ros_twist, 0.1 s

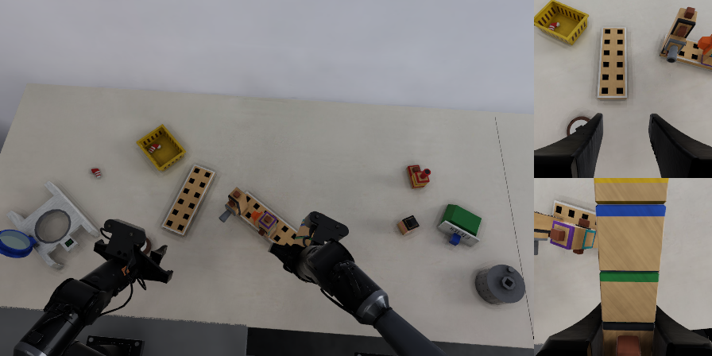R 222 -100 153, 21 18 -96, -31 -92 -25, 31. L 235 217 161, 58 -20 -79, -33 -94 -1, 44. Camera 71 -36 966, 39 2 -92, 6 -100 0

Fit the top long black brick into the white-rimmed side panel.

right_twist: {linear: {x: 0.132, y: 0.064, z: -0.090}, angular: {x: -0.32, y: 0.46, z: -0.52}}
right_gripper: {position: 0.000}
left_twist: {linear: {x: 0.000, y: 0.000, z: 0.000}, angular: {x: 0.00, y: 0.00, z: 0.00}}
left_gripper: {position: 0.044}
